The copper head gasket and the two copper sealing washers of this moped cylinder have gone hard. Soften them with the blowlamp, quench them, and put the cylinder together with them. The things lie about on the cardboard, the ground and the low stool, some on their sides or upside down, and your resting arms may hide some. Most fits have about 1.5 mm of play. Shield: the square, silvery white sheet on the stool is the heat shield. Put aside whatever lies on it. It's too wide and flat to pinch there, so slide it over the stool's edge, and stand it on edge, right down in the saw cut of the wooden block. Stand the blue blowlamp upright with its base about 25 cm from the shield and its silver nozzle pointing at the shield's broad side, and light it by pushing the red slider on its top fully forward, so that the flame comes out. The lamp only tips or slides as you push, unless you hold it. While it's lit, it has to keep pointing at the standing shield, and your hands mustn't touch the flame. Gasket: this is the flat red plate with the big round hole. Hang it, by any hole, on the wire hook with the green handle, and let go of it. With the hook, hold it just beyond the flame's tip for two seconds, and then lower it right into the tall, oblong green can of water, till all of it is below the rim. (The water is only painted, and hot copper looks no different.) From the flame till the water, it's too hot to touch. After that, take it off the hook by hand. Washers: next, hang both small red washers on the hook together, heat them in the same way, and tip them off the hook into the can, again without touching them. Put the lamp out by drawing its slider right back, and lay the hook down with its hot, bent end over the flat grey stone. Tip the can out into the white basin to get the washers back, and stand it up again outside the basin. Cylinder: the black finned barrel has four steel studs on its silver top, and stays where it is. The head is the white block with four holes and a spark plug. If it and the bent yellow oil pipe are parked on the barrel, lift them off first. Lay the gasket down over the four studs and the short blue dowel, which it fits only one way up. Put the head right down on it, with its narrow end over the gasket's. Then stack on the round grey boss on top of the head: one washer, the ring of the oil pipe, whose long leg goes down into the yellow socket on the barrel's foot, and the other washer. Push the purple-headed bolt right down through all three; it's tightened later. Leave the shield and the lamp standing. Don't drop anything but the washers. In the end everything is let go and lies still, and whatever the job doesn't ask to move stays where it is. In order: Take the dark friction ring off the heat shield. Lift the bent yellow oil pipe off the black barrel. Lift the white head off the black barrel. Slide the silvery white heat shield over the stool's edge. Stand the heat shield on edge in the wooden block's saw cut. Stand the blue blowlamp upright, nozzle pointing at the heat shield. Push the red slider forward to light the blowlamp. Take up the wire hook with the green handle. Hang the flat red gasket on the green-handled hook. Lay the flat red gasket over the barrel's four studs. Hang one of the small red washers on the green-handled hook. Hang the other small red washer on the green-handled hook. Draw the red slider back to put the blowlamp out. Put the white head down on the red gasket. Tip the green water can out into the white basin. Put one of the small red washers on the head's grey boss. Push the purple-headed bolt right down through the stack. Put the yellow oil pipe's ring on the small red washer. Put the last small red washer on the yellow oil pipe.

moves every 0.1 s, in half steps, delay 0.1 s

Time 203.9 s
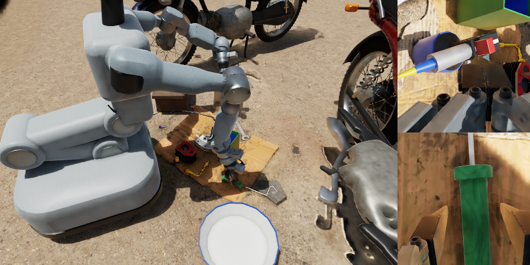C546 R552773425531594484450502413048e535613417 L542716540508571430456440433000e462620572

R478406524510510501508
R478394529518520502508
R484392527523524502506
R488396532527526501500e504404433
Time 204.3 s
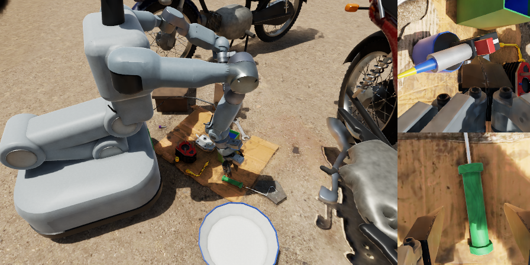C546 R548753429530595490440510420055e537598409 L542716540508571430456440433000e462620572

R489400534530528502500e497410437
R490402535527526501500
R487414542527528501500
R485424553529528500500
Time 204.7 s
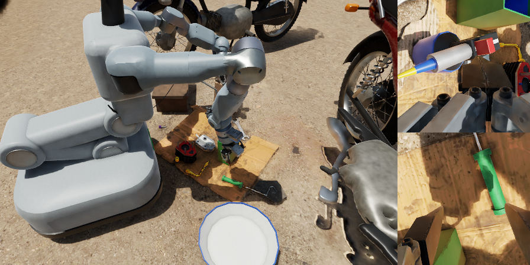C546 R547734435528596503425524438055e536583395 L542716540508571430456440433000e462620572

R482438560527526501500e488464467
R481446565527526501500e492470488
R483452569526522500500
R480460568524522501500
